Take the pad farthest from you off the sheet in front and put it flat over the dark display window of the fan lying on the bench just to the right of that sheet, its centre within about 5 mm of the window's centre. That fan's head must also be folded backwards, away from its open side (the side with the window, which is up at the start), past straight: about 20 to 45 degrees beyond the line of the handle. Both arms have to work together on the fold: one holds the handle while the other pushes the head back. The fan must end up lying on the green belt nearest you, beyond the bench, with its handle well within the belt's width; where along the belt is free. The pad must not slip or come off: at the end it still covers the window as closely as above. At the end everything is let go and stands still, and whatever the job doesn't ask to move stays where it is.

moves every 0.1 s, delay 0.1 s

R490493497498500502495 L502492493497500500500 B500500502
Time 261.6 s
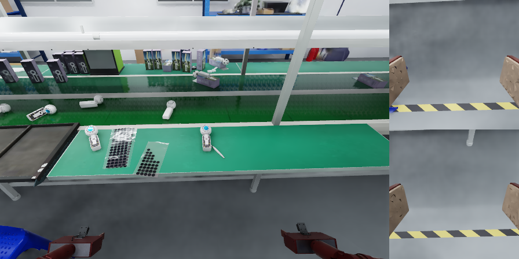C539 R599706331499579561600501500074e604648214 L397708331499580560600502499074e391647215 E500538

R481484494497500504500 L506486486495500500500
R470476491495499507490 L508476480492500499500
R462471488493499509491 L510470473489500499500
R460468487493500509489 L511467472489500500500
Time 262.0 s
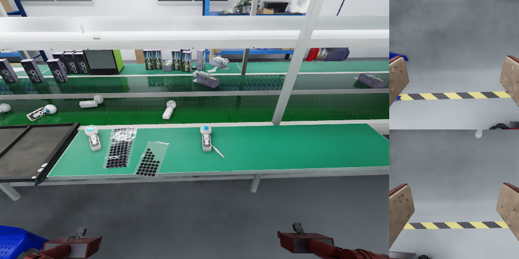C539 R585696325489584553599513499059e598648216 L399695321499587549600502499074e392647216 E500538

R459468487493500509491 L511466471489500499500
R459468487492499509489 L511465471489500499500
R459468487493499510490 L511464471488500500500
R459467488493499510488 L512465472488500500500
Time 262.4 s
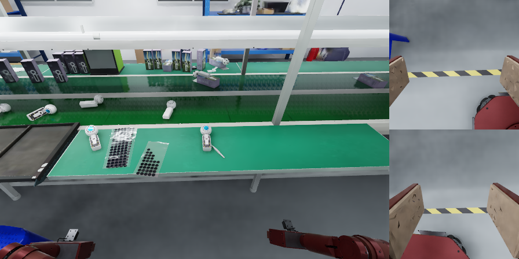C539 R567683319476587542596528497043e590647222 L403679308499594533600502499074e394647223 E500538

R459467487492499509490 L512465472489500499500
R458467487493500509488 L511465473490500499500
R458468487493500510490 L510466473489500500500
R458468487493499510489 L509473480491500500500
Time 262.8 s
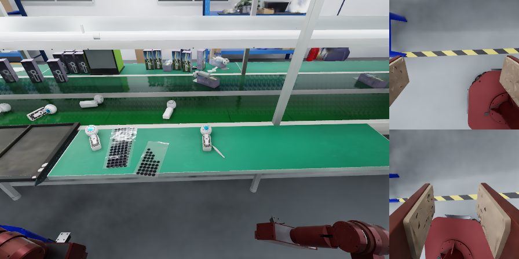C539 R551671313465588533592540493029e581645229 L407666297499598519600501499074e399646233 E500538

R458467486493499509491 L507480485494500499500
R460467487493499509489 L504490492497500499500
R460468487493499509490 L502499499
R467474489495499507493e490493513
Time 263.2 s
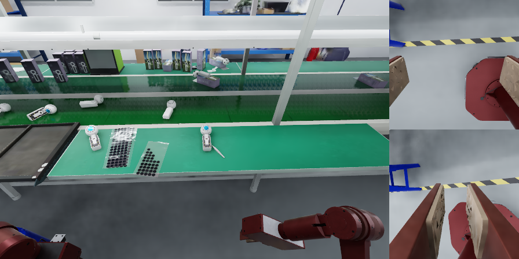C539 R533657307452585523585552489013e571642235 L409660294500599514600501498074e402644239 E500538

R476480493496500506495e499496511
R489490497498500503500
R498498500
hold
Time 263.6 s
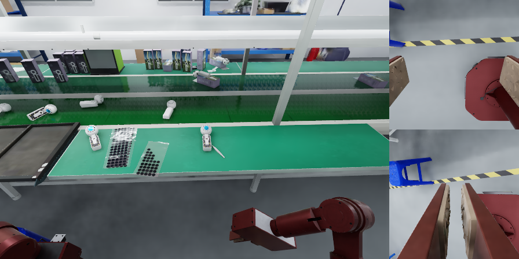C539 R527652306447582520582556486007e569640239 L409660294500599514600500498074e402644240 E500538

hold
B505499500
B510498500
B514497500
B518496500
B518496500
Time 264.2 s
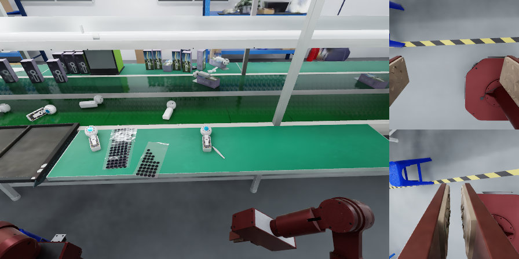C539 R527652306447582520582556486007e569640238 L409661294500599514600500498074e402644239 E500538

B519496500
B519496500
B519496500
B519495500
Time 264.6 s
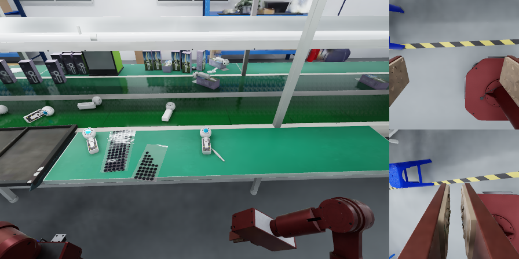C539 R527652306447583520582556486007e569640238 L409661294500599514600500498074e402644239 E500538

B519495500
B519495500
B519496500
B518496500
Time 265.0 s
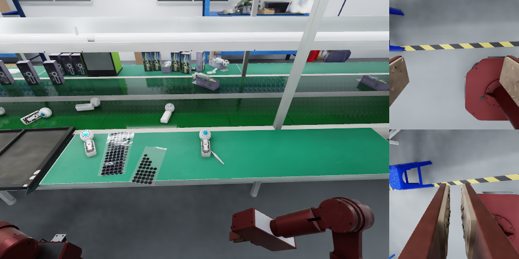C539 R527652306447583520582556486007e569640238 L409661294500599514600500498074e402644239 E500538

B518496500
B518496500
B519496500
B519496500
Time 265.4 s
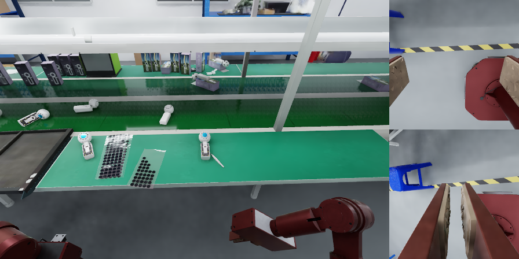C539 R527652306447583520582556486007e569640238 L409661294500599514600500498074e402644239 E500538

B519496500
B519495500
B519495500
B519495500
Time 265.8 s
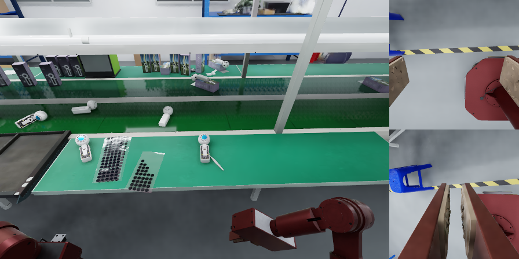C539 R527652306447583520582556486007e569640238 L409661294500599514600500498074e402644239 E500538

B519496500
B518496500
B518496500
B518496500
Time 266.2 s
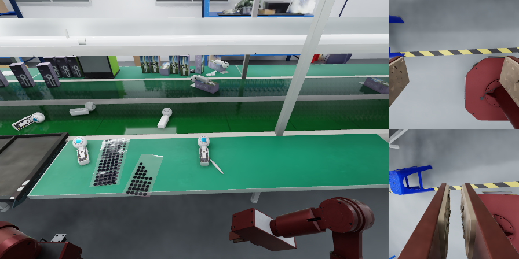C539 R527652306447583520582556486007e569640238 L409661294500599514600500498074e402644239 E500538

B519496500
B519496500
B519496500
B519495500
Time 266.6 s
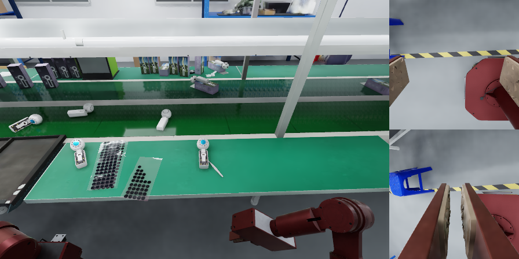C539 R527652306447583520582556486007e569640238 L409661294500599514600500498074e402644239 E500538

B519495500
B519495500
B519496500
B519496500
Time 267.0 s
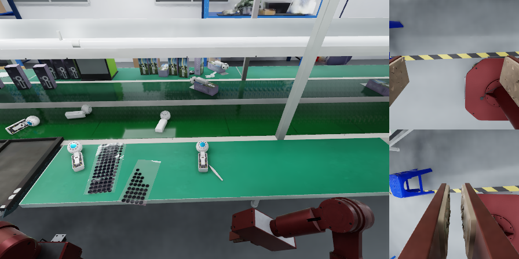C539 R527652306447583520582556486007e569640238 L409661294500599514600500498074e402644239 E500538

B518496500
B518496500
B518496500
B519496500
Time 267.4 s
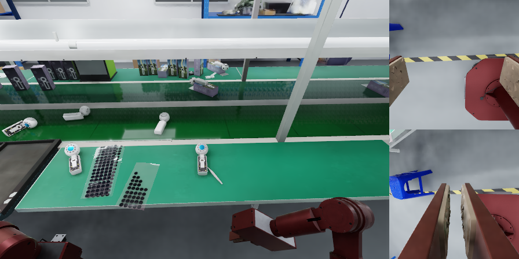C539 R527652306447583520582556486007e569640238 L409661294500599514600500498074e402644239 E500538

B519495500
B519495500
B519495500
B519496500
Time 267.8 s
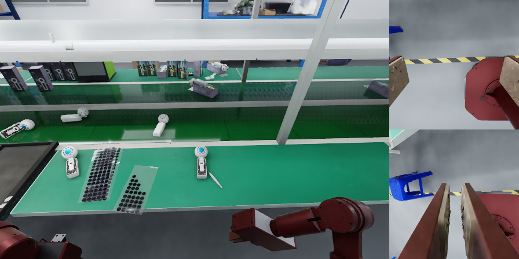C539 R527652306447583520582556486007e569640238 L409661294500599514600500498074e402644239 E500538

B519496500
B519496500
B519496500
B519496500
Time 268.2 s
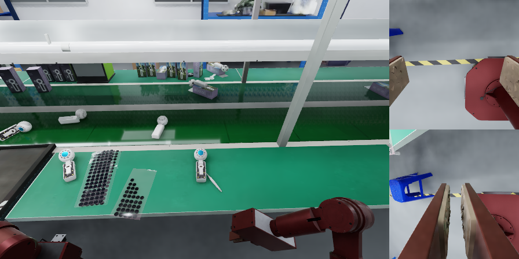C539 R527652306447583520582556486007e569640238 L409661294500599514600500498074e402644239 E500538

B518496500
B518496500
B518495500
B519495500
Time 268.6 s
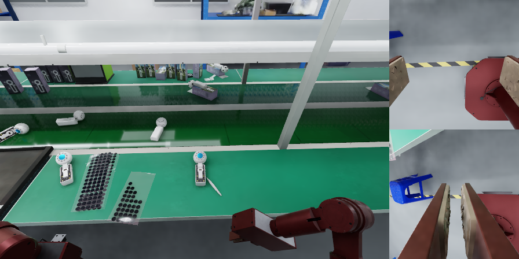C539 R527652306447583520582556486007e569640238 L409661294500599514600500498074e402644239 E500538

B519495500
B519496500
B519496500
B519496500
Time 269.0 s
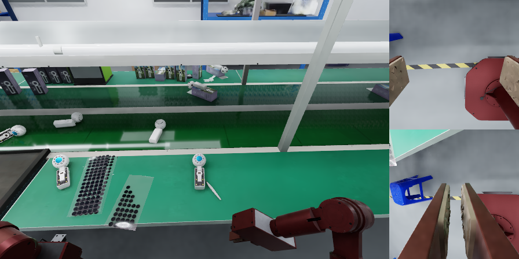C539 R527652306447583520582556486007e569640238 L409661294500599514600500498074e402644239 E500538

B519496500
B519496500
B519496500
B518496500
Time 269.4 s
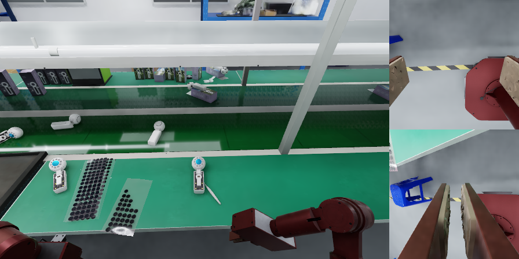C539 R527652306447583520582556486007e569640238 L409661294500599514600500498074e402644239 E500538

B518495500
B518495500
B519495500
B519496500
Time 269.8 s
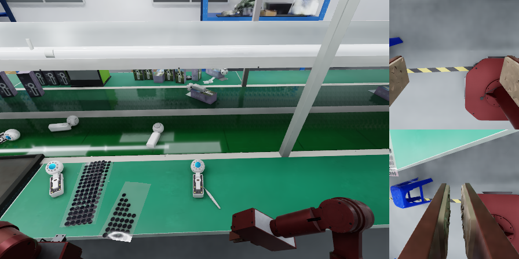C539 R527652306447583520582556486007e569640238 L409661294500599514600500498074e402644239 E500538

B519496500
B519496500
B519496500
B519496500
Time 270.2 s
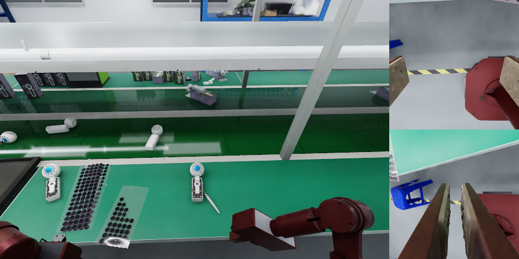C539 R527652306447583520582556486007e569640238 L409661294500599514600500498074e402644239 E500538

B519496500
B519495500
B518495500
B518495500
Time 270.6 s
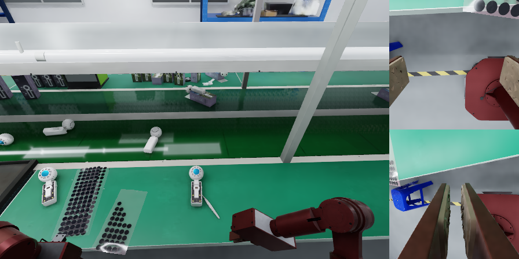C539 R527652306447583520582556486007e569640238 L409661294500599514600500498074e402644239 E500538

B518496500
B519496500
B519496500
B519496500
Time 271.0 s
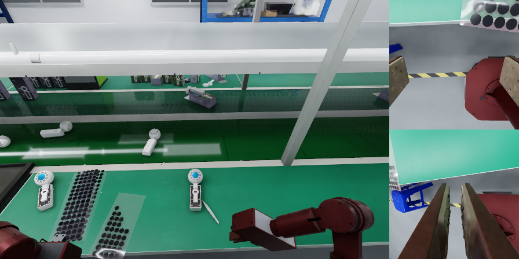C539 R527652306447583520582556486007e569640238 L409661294500599514600500498074e402644239 E500538

B519496500
B519496500
B519496500
B519495500
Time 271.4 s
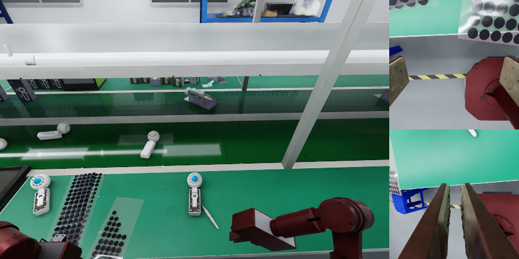C539 R527652306447583520582556486007e569640238 L409661294500599514600500498074e402644239 E500538

B519495500
B518495500
B518496500
B518496500
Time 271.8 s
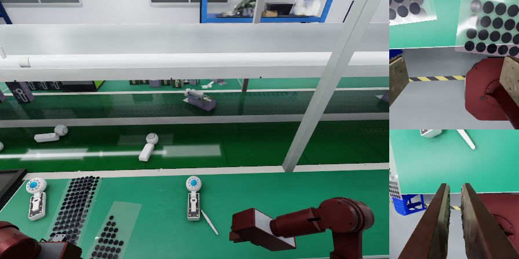C539 R527652306447583520582556486007e569640238 L409661294500599514600500498074e402644239 E500538

B519496500
B519496500
B519496500
B519496500
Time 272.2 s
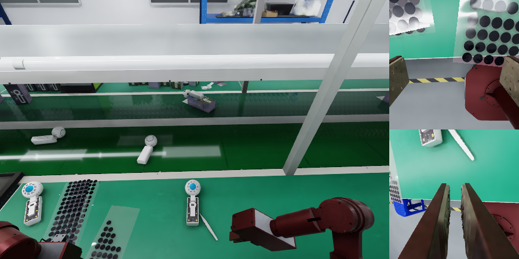C539 R527652306447583520582556486007e569640238 L409661294500599514600500498074e402644239 E500538

B519496500
B519495500
B519495500
B519495500
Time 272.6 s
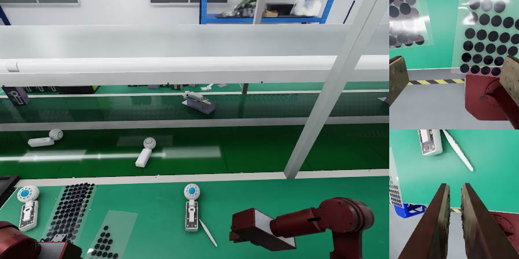C539 R527652306447583520582556486007e569640238 L409661294500599514600500498074e402644239 E500538

B518496500
B518496500
B518496500
B519496500
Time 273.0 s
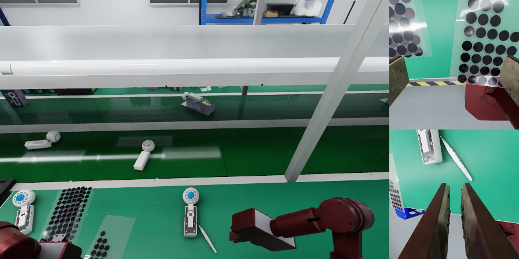C539 R527652306447583520582556486007e569640238 L409661294500599514600500498074e402644239 E500538

B519496500
B519496500
B519495500
B519495500
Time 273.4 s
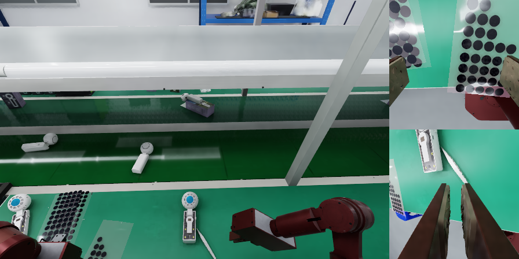C539 R527652306447583520582556486007e569640238 L409661294500599514600500498074e402644239 E500538

B519495500
B519496500
B519496500
B518496500
